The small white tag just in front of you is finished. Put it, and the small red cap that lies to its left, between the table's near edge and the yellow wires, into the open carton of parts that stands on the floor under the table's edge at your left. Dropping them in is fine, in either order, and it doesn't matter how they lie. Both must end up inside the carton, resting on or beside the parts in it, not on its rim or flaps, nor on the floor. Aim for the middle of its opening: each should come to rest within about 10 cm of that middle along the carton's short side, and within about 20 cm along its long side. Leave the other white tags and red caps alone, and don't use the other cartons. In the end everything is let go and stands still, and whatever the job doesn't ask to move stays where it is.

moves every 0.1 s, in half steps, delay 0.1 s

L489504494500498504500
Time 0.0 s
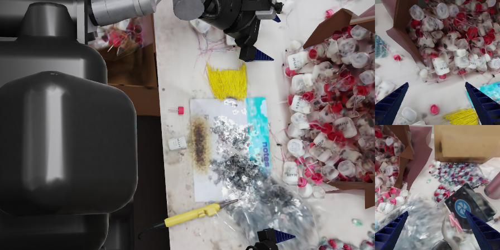C579 R562774224581555517521499402104e442743206 L555777355581556482480498402104e435739355

L479510487502498510500
L461520475502496519492
L448526465501494523492
L459518470501496517495
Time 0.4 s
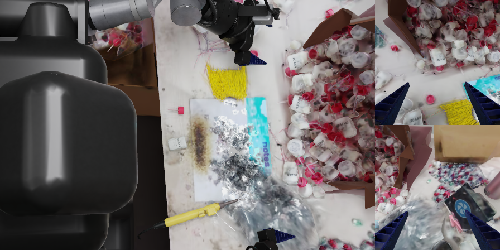C579 R562774224581555517521499402104e442743206 L549781353575564485483497402099e433740353

L459516470502496519492e489496505
L449524467502496525492e490496507
L451522466503498523495
L452522468502496521491
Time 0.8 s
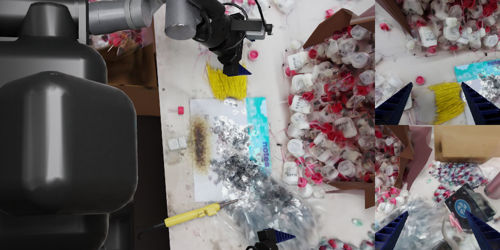C579 R562774224581555517521499402104e442743206 L539785346564576488487496401090e432740352

L446524464501494523492
L451522466500494522500e500498504
L453522466501496523492e505498511
L445526467505496526492
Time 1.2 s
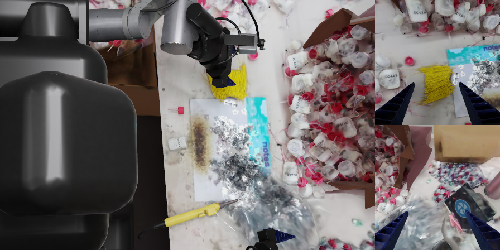C579 R562774224581555517521499402104e442743206 L528790340551586492493495400080e431741350

L455520465502496521495
L454520463500496522491
L448524465502494525492e517500508
L455520467502496521500e516496517
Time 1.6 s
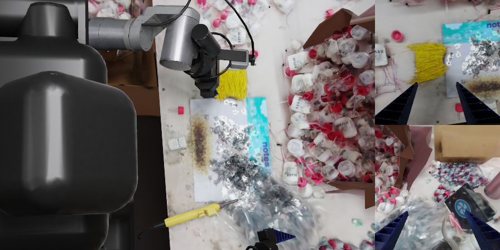C579 R562774224581555517521499402104e442743206 L517795333535594495498496400069e433742348

L453522470503498523492
L448524465502496525492
L454522468500494522500
L460518473502496519493e519498514
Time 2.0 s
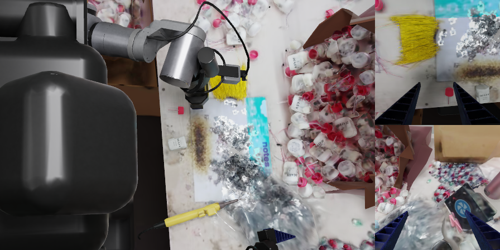C579 R562774224581555517521499402104e442743206 L507800327518598498502497400060e436742348

L466516477502496514493e522494526
L474514485503500512500
L479512485500500511500
L484508487499498509500
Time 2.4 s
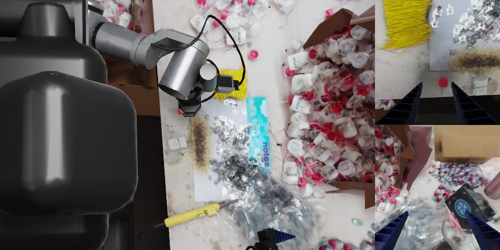C579 R562774224581555517521499402104e442743206 L500803323508600499505499400054e439742350

L486506488501498506500e517494519
L489504489501498506500e521492528
L492504497
L491506495502500504500
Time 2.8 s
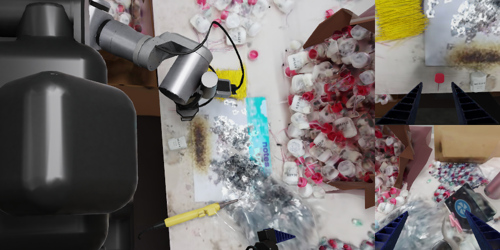C579 R562774224581555517521499402104e442743206 L497804321503600499506499400054e442741352

L489506494502500506500
L491504493501498506500e518494516
L498502496e515492520
L502500504
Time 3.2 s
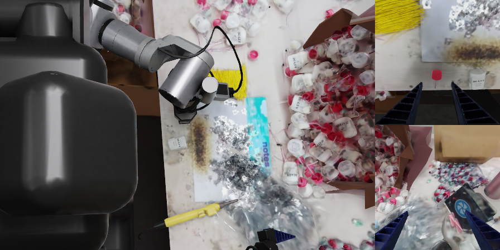C579 R562774224581555517521499402104e442743206 L495805319500600500507500400054e444741353

hold
hold
L499516498499510498487
L497528497499518498487
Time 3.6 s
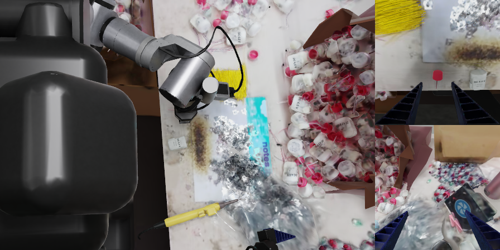C579 R562774224581555517521499402104e442743206 L495806319500600499506499400051e444740354

L491528499503516501493
L496522500503508501500e512492519
L500518500e513490521
L502516504
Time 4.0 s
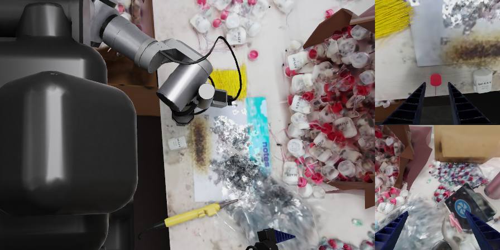C579 R562774224581555517521499402104e442743206 L494811319500600500497500400042e445739356

L500514500
L501514502
L500514500
L500512500e510492513
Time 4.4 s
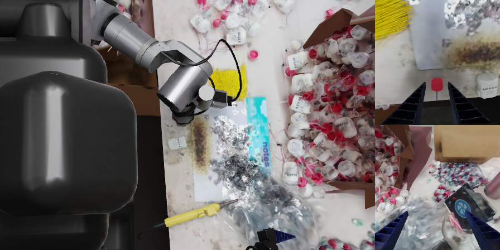C579 R562774224581555517521499402104e442743206 L494814319500600500497500400042e446739357

L499506498e511492515
hold
hold
hold
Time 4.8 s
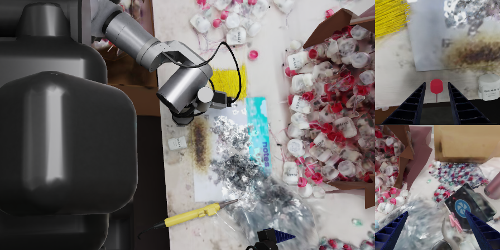C579 R562774224581555517521499402104e442743206 L494815319500600500497500400042e447738358

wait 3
L500500500500498500460
L500500500500498500460
L500500500500500500474
L500500500500500500481
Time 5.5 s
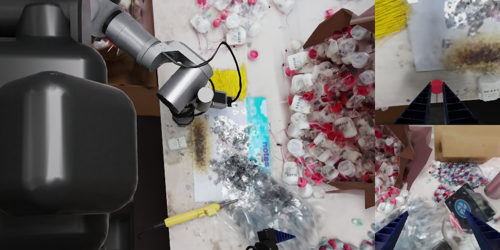C579 R562774224581555517521499402104e442743206 L494815319500600500498500400021e447738358

L500500500500500500481
L500500500500500500481
L499486507
L495472513
L486464534
L478464551
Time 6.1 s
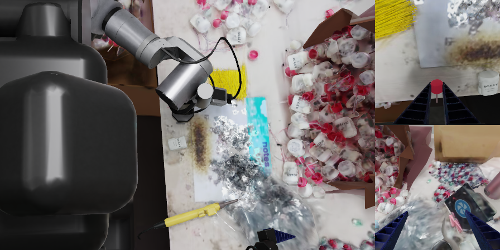C579 R562774224581555517521499402104e442743206 L494811321500600500497500400021e446736361

L480474545e486466554
L478488546e484462555
L477494558
L470498567500498500490
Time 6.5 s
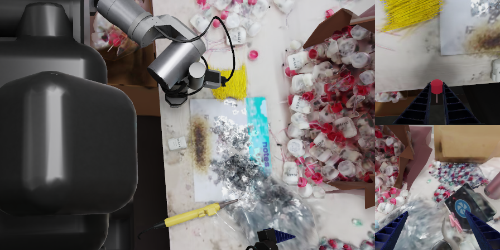C579 R562774224581555517521499402104e442743206 L490807331500600500498500400021e442730371

L480498545
L478498544
L473498555
L466500569
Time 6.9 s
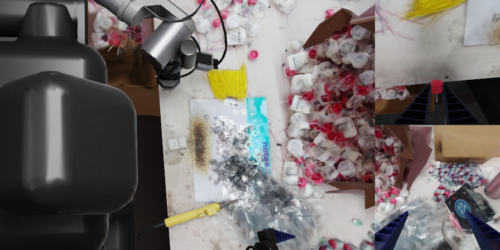C579 R562774224581555517521499402104e442743206 L485806342501600500498500400021e435723377

L476500545
L472502542501498502490
L463506551
L455508563
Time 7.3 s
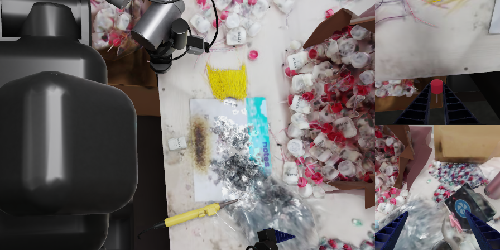C579 R562774224581555517521499402104e442743206 L479807353501600500499500400021e428716382

L468504542
L468504542500498500490
L460508550
L448510561
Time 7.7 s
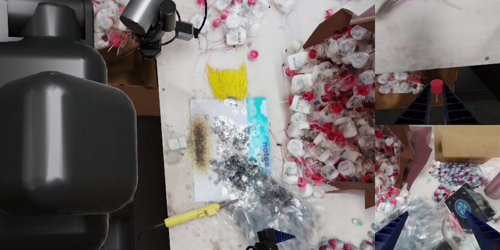C579 R562774224581555517521499402104e442743206 L473808362501600499499499400021e422708385

L463506542501498502490
L465510541
L461518547
L451520558501496502490
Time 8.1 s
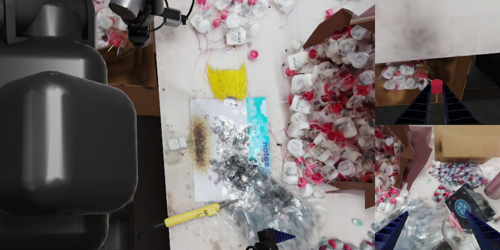C579 R562774224581555517521499402104e442743206 L465810372501600499500499400021e417701386

L468512537
L471524534
L470540537
L457550542
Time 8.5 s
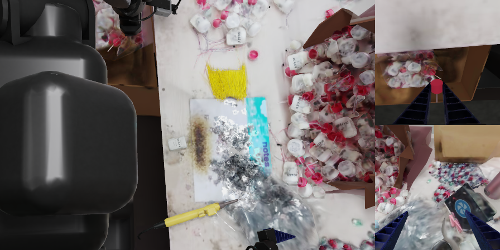C579 R562774224581555517521499402104e442743206 L459815380501600499501499400021e414699386

L472532527
L481530521
L483534520500498500490
L477534523
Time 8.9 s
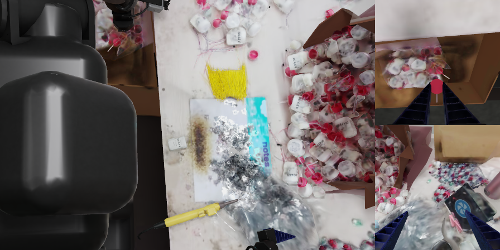C579 R562774224581555517521499402104e442743206 L453822386501600499501499400021e413701385

L484528518
L488522514
L491516508
L492514508
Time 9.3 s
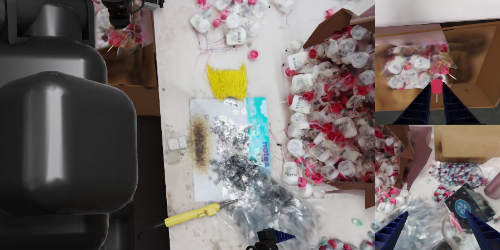C579 R562774224581555517521499402104e442743206 L450827390500600500502500400021e414704384

L493512505
L495510504
L495510504
L493512505
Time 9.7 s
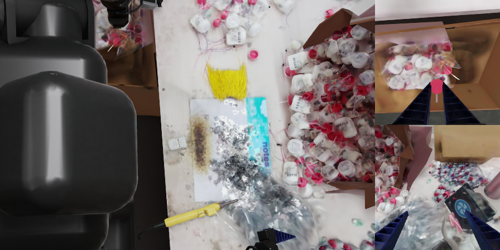C579 R562774224581555517521499402104e442743206 L449830392500600500502500400021e414705383

L493512505
L496506502
hold
hold
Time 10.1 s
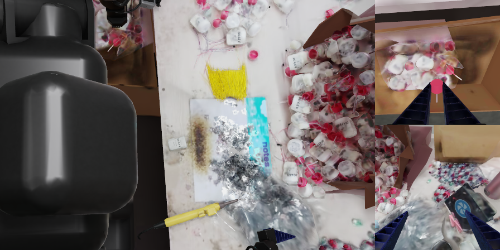C579 R562774224581555517521499402104e442743206 L448831393500600500503500400021e414706383

hold
L501502497500500500540
L501502497500500500540
L500500500500500500534
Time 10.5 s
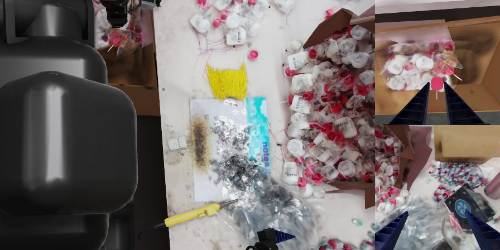C579 R562774224581555517521499402104e442743206 L448831392500600500502500400038e414706383

L500500500500500500514
hold
hold
hold
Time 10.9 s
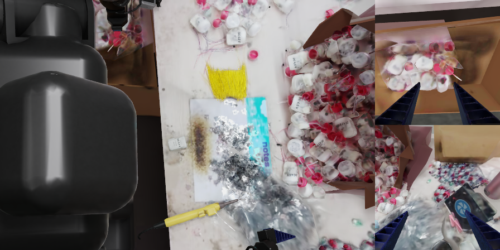C579 R562774224581555517521499402104e442743206 L448831392500600500502500400062e414706383

hold
L505490487
L510480476500498500500
L521460452500496500500
L530444433
L541434417499498498500
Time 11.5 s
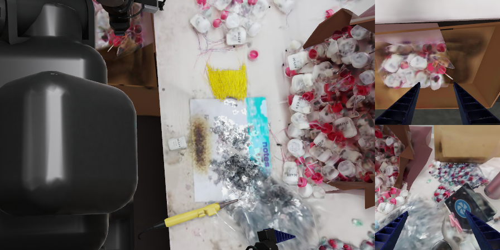C579 R562774224581555517521499402104e442743206 L451826385500600500505500400062e413705383

L542432415500496500500
L542436410500496500500
L546440409499496498500
L544458418
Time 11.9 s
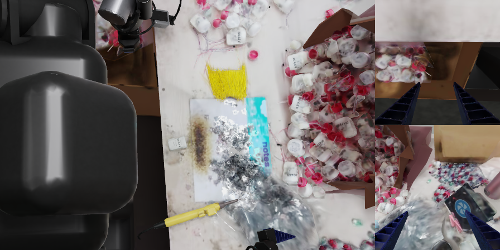C579 R562774224581555517521499402104e442743206 L459812368499600501509501400062e412704383

L537474428498498496500
L533482434499496498500e514548477
L522488456
L524492455497498499500
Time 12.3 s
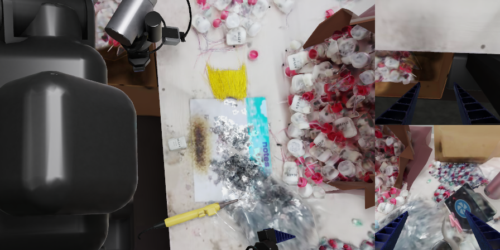C579 R562774224581555517521499402104e442743206 L466807354500600500512500401062e415712379

L527492445500496500500
L534490431
L524492453499498498500
L524492453
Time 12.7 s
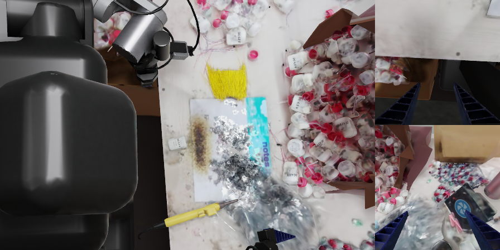C579 R562774224581555517521499402104e442743206 L471805343500600500514500401062e420721375

L527492445500496500500
L534490431498496501500
L524492455
L524494455499498498500
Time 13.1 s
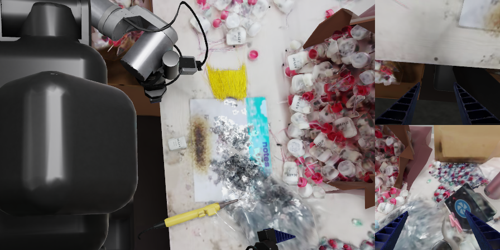C579 R562774224581555517521499402104e442743206 L476804332500600500517500401062e427729369

L527492445502496499500e555524481
L530490433500496500500e567526478
L522494456
L522498456500498500500
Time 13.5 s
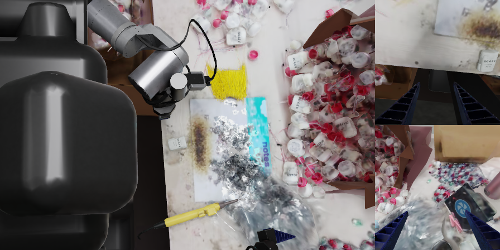C579 R562774224581555517521499402104e442743206 L481802321500600500519500402062e437734364

L527500445
L533500434499496498500e565516468
L520502459e553502493
L518506466
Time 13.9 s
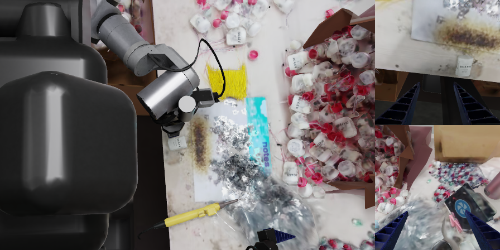C579 R562774224581555517521499402104e442743206 L487802310500600500522499403062e446738357

L517512464
L519510462500498500500
L514508472e542496491
L512506477e544490501
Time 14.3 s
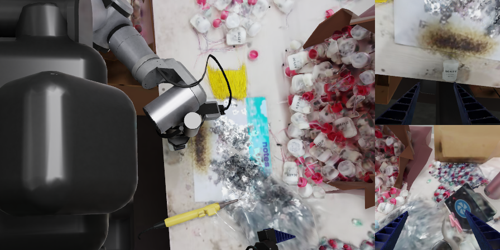C579 R562774224581555517521499402104e442743206 L490804302500600499523499403062e453740353

L512506486
L508506488
L505504487
L506504489500498500500e531490506
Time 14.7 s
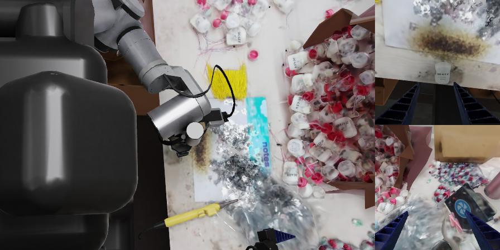C579 R562774224581555517521499402104e442743206 L492805299500600500523500403062e458739353

L506504489e536486509
L509504496
L505504491
L503502492
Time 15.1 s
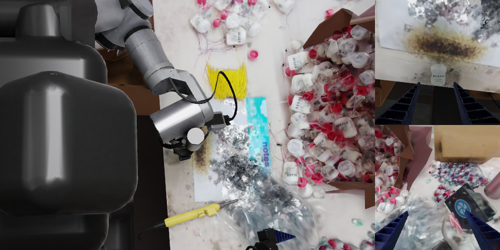C579 R562774224581555517521499402104e442743206 L493805297500600500523500403062e463737353

Le515494505
Le513492505
L502502504
hold
